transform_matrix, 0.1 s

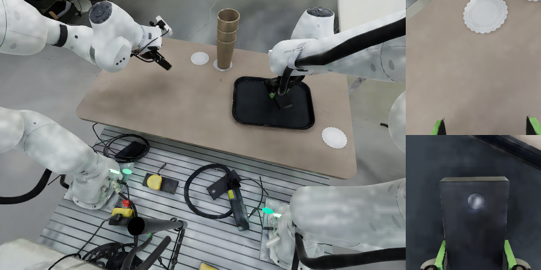R 482 -262 54, 0 0 -100, 54 -84 0, 59. L 485 251 117, 48 -16 -86, -52 -84 -14, 87. Camera -104 -95 703, 43 13 -89, 26 -97 -2
right matrix: 0.844 0.537 0.001 0.482 0.537 -0.844 -0.004 -0.262 -0.001 0.004 -1.000 0.054; gripper: 0.059
left matrix: 0.701 -0.523 0.485 0.485 -0.518 -0.841 -0.159 0.251 0.490 -0.140 -0.860 0.117; gripper: 0.087

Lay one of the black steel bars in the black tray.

right matrix: 0.845 0.535 0.004 0.485 0.535 -0.845 -0.005 -0.261 0.000 0.006 -1.000 0.035; gripper: 0.019
